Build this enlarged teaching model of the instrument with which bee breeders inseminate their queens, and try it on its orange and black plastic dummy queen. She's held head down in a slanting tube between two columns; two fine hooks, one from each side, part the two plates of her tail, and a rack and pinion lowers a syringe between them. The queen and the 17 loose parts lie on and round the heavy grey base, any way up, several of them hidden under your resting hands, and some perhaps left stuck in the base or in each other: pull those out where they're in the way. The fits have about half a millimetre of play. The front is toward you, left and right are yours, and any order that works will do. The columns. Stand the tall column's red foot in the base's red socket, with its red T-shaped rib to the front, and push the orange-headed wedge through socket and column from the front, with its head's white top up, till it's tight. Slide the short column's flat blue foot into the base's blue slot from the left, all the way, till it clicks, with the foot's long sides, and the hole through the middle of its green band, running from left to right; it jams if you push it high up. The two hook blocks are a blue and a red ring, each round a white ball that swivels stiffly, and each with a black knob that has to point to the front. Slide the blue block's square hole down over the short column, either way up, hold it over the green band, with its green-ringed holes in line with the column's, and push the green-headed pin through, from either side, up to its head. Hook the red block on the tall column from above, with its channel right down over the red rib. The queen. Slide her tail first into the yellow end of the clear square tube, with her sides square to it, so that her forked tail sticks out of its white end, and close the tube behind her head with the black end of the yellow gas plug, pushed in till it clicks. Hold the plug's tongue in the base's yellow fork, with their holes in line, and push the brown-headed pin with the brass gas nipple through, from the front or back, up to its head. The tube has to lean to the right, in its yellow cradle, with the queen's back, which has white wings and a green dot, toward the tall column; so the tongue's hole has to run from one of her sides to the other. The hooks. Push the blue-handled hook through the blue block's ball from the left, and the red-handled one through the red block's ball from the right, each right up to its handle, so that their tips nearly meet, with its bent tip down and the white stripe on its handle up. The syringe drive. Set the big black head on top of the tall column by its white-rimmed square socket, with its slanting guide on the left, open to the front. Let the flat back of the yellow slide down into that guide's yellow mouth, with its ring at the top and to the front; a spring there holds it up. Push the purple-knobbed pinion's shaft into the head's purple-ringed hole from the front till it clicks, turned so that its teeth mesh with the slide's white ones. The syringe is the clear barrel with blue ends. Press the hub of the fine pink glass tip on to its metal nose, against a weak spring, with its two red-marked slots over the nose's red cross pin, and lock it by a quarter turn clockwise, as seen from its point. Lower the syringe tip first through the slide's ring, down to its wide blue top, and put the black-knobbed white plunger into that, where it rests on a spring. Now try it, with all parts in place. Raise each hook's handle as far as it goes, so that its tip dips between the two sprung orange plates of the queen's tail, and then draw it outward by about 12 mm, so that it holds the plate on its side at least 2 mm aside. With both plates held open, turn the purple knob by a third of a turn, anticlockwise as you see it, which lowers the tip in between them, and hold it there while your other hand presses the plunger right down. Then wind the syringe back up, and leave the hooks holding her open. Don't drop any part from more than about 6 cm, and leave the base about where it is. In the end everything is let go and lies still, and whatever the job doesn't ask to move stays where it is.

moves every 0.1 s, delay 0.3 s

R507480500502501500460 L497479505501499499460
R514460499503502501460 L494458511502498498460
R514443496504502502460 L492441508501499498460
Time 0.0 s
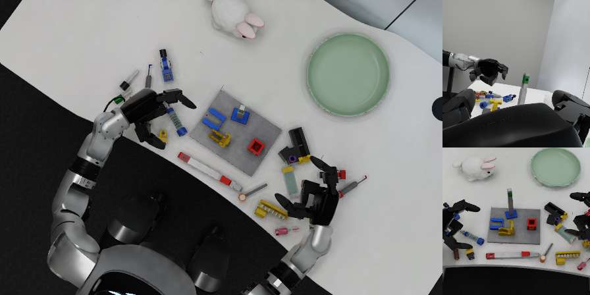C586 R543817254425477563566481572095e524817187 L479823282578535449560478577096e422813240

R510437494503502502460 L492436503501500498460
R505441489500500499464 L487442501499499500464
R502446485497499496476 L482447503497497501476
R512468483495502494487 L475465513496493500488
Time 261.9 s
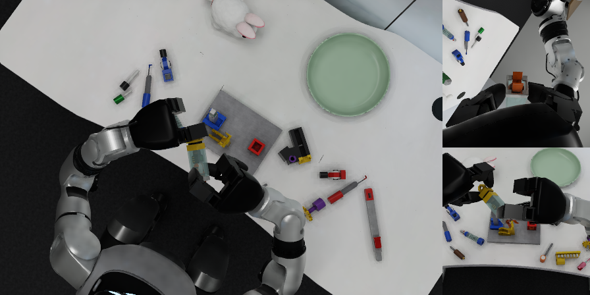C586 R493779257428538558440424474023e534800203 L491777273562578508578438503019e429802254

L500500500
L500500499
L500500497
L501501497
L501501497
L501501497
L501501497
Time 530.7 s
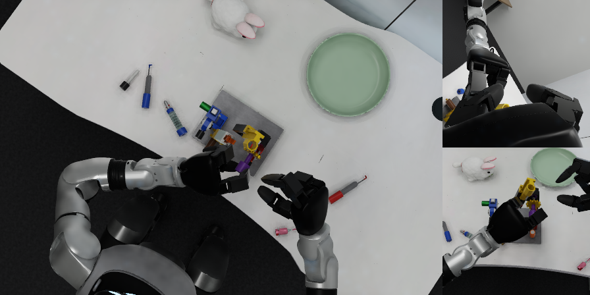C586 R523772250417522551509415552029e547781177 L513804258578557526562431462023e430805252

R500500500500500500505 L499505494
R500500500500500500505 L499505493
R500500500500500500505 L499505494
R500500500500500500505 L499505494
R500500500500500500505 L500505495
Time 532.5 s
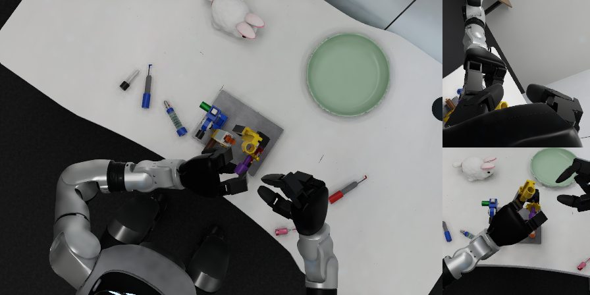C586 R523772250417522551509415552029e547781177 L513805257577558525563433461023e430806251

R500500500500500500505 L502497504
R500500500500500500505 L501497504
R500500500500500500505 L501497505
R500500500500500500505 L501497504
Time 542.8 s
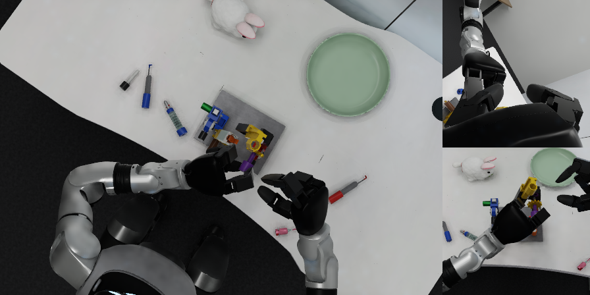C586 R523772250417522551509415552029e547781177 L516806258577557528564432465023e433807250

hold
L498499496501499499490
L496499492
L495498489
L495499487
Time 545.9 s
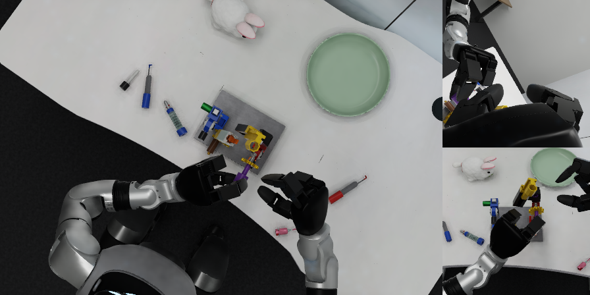C586 R523772250417522551509415552029e547781177 L513804252592532522537409479023e432815240

L500501501490501483490
L500502500490501483490
L499502500493500489490
L499502499496500495490
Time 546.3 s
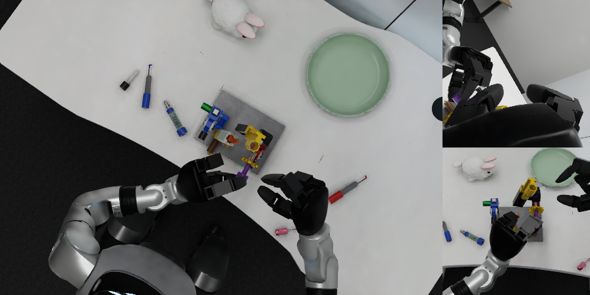C586 R523772250417522551509415552029e547781177 L513803252597514519516402491023e435817236

L500501499
hold
L501501498
L501500498
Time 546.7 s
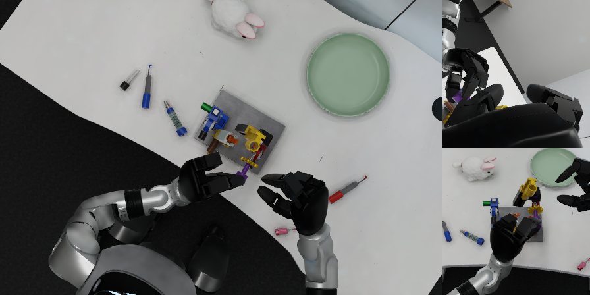C586 R523772250417522551509415552029e547781177 L512803253598506519507400495023e437818235

L501500498
hold
hold
hold
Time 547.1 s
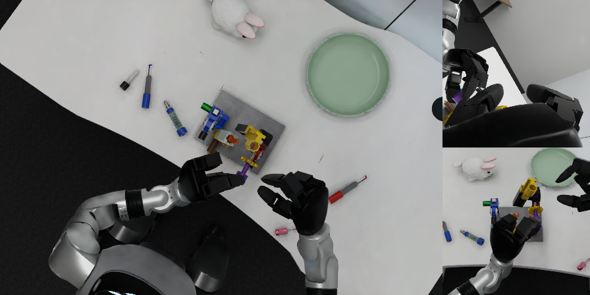C586 R523772250417522551509415552029e547781177 L512804252598505519506400496023e437818234

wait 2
L502499504502500503490
L505499509505500506490
L504499508504500505490
L503499509504499504490
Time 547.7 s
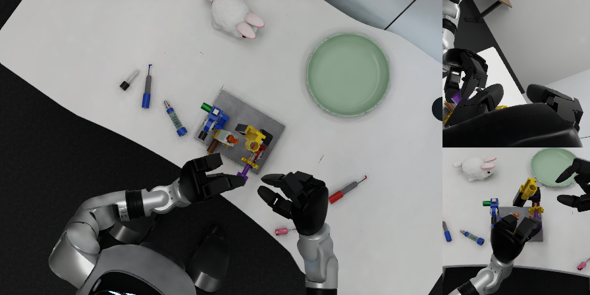C586 R523772250417522551509415552030e547781177 L513804252598506518507400496023e437818235

L503499509504499504490
L504498510506499505490
L502499507504499503490
L501499506503499502490
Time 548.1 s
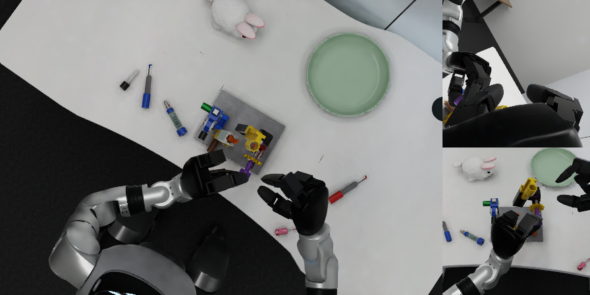C586 R523772250417522551509415552030e547781177 L514803255598511518512401492023e438817237

L501499506
L502499506
L502499507
L502498507
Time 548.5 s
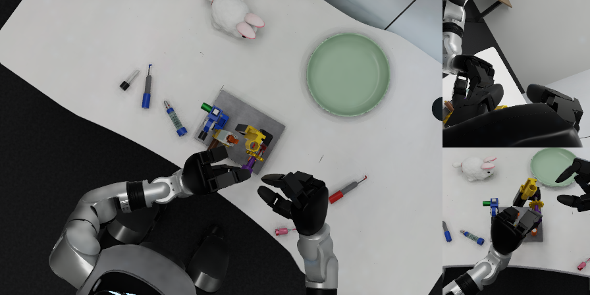C586 R523772250417522551509415552030e547781177 L515803256597513518515402489023e438816239

L502497506
L501498505
L500498504
L500497503
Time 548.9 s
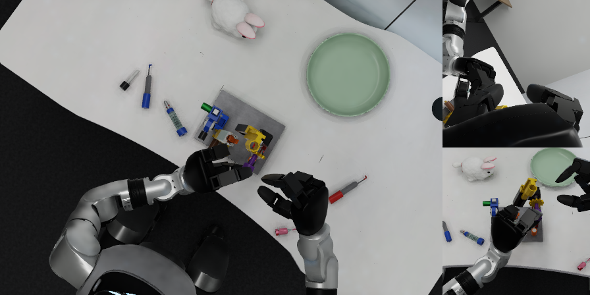C586 R523772250417522551509415552030e547781177 L516804257597514519516402488023e439816240

L500497503
L500497503
L500498502
L499498502
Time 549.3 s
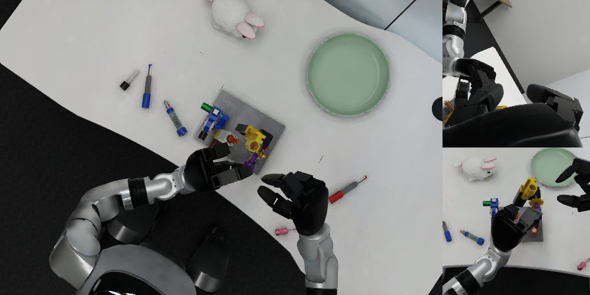C586 R523772250417522551509415552030e547781177 L516804258597514519516402488023e439815240

L500498501
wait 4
L501499501501500502490
L502499503502499504490
L502499504503499505490
L503500505504499506490
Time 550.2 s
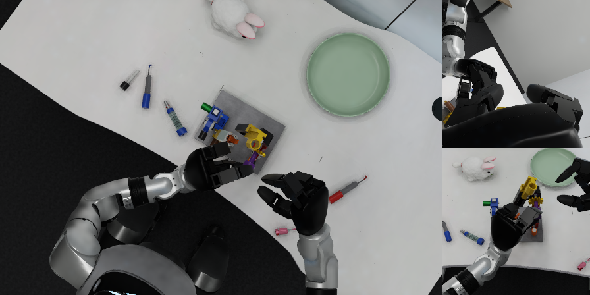C586 R523772250417522551509415552030e547781177 L516804258597514519517402488023e439815240

L502499503503499504490
hold
hold
hold
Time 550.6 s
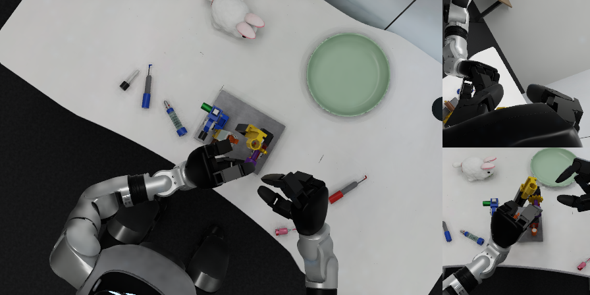C586 R523772250417522551509415552030e547781177 L517804260596520520523404486023e439814241

hold
L501500502502499501490
L502500504502499503490
L502500504504499507490
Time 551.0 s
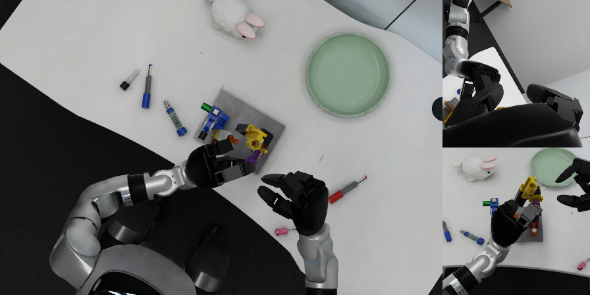C586 R523772250417522551509415552030e547781177 L517804260596520521524404486023e439814242

L501500504505499510490
L501500503506499511490
L501500502506499511490
L501500503506498511490
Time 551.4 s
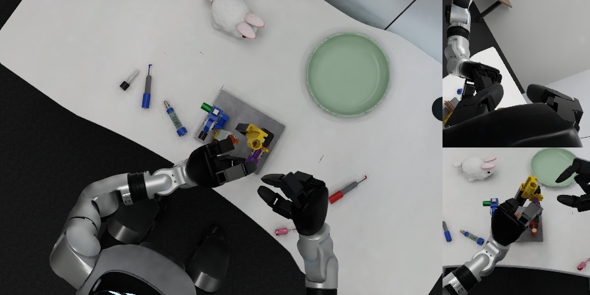C586 R523772250417522551509415552030e547781177 L518803260594526522530406482023e439813243

L500500503506498511490
L500500503506498511490
L500500503506499510490
L500500503501499502490
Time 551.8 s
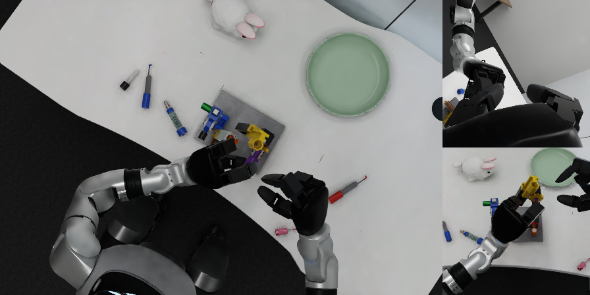C586 R523772250417522551509415552030e547781177 L518803260590536524541412475023e437812245

L500500504497499494490
L499501505494498489490
L499501505492499488490
L499501504492499488490
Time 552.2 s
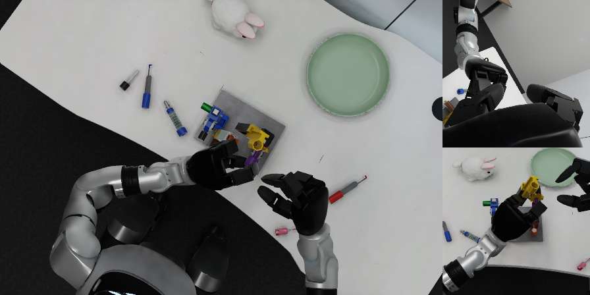C586 R523772250417522551509415552030e547781177 L518803260589539525545415472023e437811246

L500501504492499488490
L500501504492499488490
L499501504492499488490
L499501504497499497490
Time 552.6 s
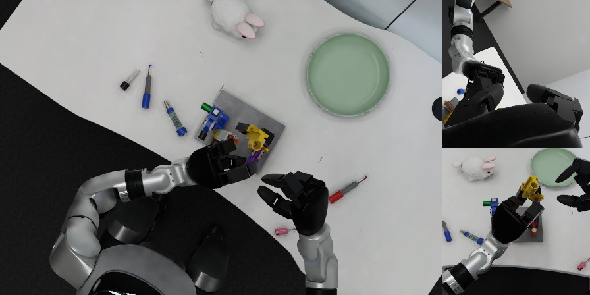C586 R523772250417522551509415552030e547781177 L518803261594527523532408479023e439813244

L499501504502499507490
L500501503503499508490
L500501503502499505490
L500502503
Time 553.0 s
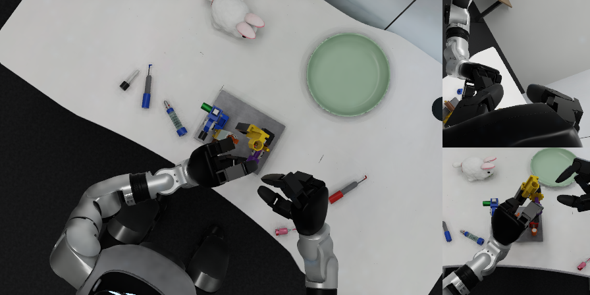C586 R523772250417522551509415552030e547781177 L518803261595522521526405483023e440814242

L501502503
L501502503
L500502503
L500502503
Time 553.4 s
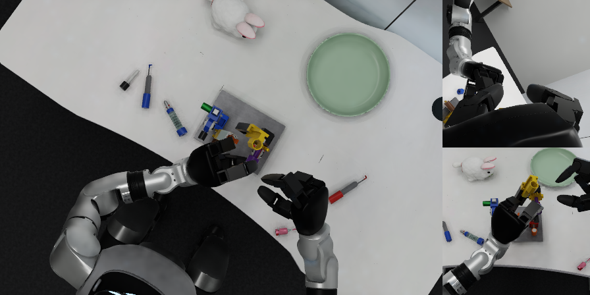C586 R523772250417522551509415552030e547781177 L518803261594525521529406482023e439813243

L500501503
L500501502
L500502502
L500501502
L500501502
L499501502
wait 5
L498501499499499499490
L497502497498498498490
L498502498495499494490
L499501498493500489490
L500501498493502487490
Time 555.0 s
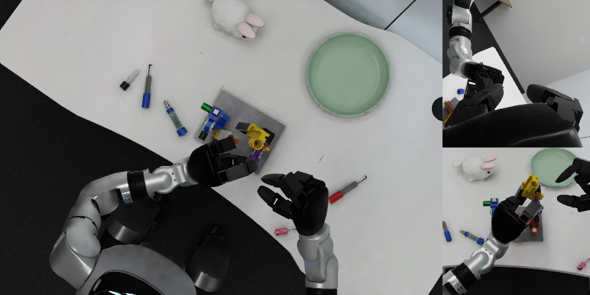C586 R523772250417522551509415552030e547781177 L518803261594525523529406483023e440813243

L500501499493502488490
L500501498494502490490
L500501498494502490490
L500501498494502491490
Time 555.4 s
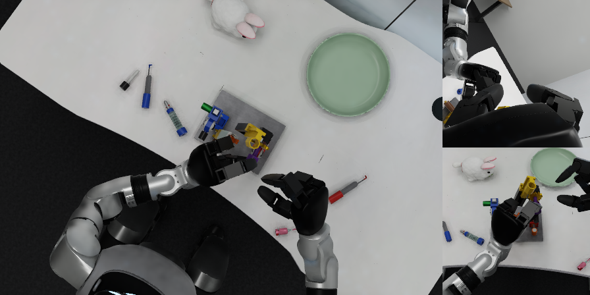C586 R523772250417522551509415552030e547781177 L518803261596515522517402489023e442815241

L501501498494502491490
L501501498499501499490
L501501499503501507490
L501500498504501508490
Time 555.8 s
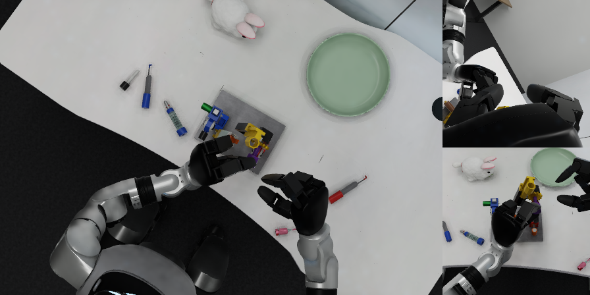C586 R523772250417522551509415552030e547781177 L518803262598505521507400495023e443815240

L501500498502501504490
L501501498
L500501498
L500501498
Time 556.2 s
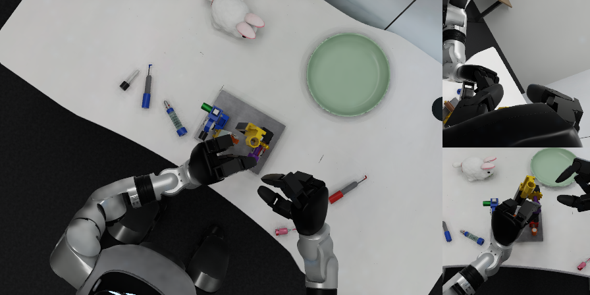C586 R523772250417522551509415552030e547781177 L518803262597510521512401493023e443815240

L500501498
L500501498
L500501498
L500501498
L500501498
L500500498
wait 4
L501500500497500497490
